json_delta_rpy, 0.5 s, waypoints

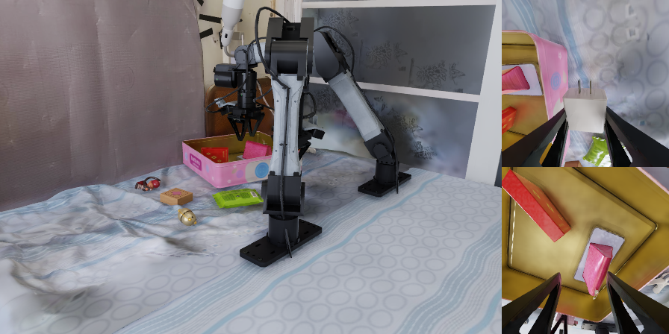R 404 -79 110, 0 4 -100, 17 -98 -3, 64. L 205 -48 82, 14 -13 -98, -96 23 -16, 48. Camera -494 851 455, 65 -69 -33, -73 -69 0

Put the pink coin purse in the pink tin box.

{"right": {"position": {"x": -18.4, "y": -20.5, "z": 13.6}, "rotation": {"roll": -1.7, "pitch": 0.4, "yaw": -8.4}, "grip": 0.72}, "left": {"position": {"x": -11.6, "y": 7.2, "z": -39.3}, "rotation": {"roll": 2.8, "pitch": 2.5, "yaw": -3.4}, "grip": 0.04}}
